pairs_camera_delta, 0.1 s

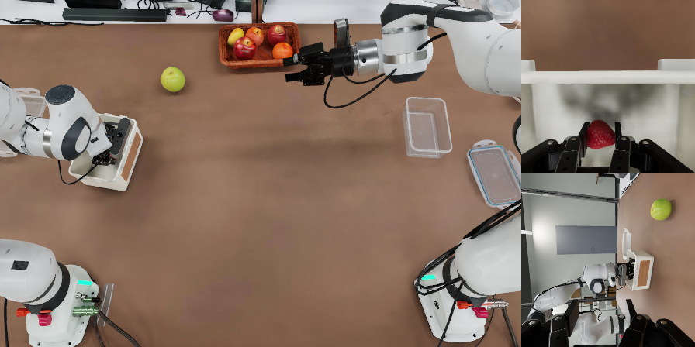R 70 -272 1010, -99 11 13, 17 39 90, 60. L -482 -55 1251, 0 41 91, -17 90 -40, 33. Camera 1145, 0 -41 -91

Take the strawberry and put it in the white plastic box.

R: rotation rx=+0.1 ry=+0.0 rz=+0.0 grip=+1 | L: position x=+0 y=+3 z=-1 rotation rx=-0.2 ry=+0.0 rz=+0.1 grip=-33
